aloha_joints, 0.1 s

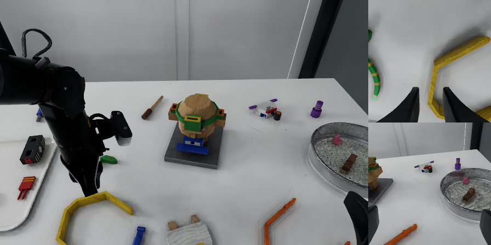R joints 4 0 -1 -5 20 14, 176 -293 172, 97 1 -25, -3 -99 -13, 100. L joints -23 103 -66 -1 56 42, 305 164 69, 2 2 -100, -90 -44 -2, 23. Camera -2 -21 470, 76 1 -65, 0 -100 -1
[-0.397, 1.792, -1.156, -0.013, 0.976, 0.726, 0.23, 0.073, -0.006, -0.016, -0.086, 0.354, 0.238, 1.00]

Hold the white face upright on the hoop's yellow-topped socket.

[-0.375, 1.770, -1.116, -0.028, 0.954, 0.819, 0.23, 0.073, -0.006, -0.016, -0.086, 0.354, 0.238, 1.00]
